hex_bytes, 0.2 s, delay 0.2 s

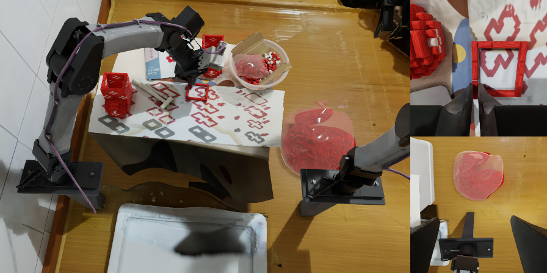R 450 563 519, 2 88 48, 100 -1 -3, 87. L -31 844 573, 49 87 -7, -13 -1 -99, 6. Camera 868, 1 91 41, 100 -1 0

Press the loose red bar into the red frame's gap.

8008008008008008000007FB806805800800800FFF
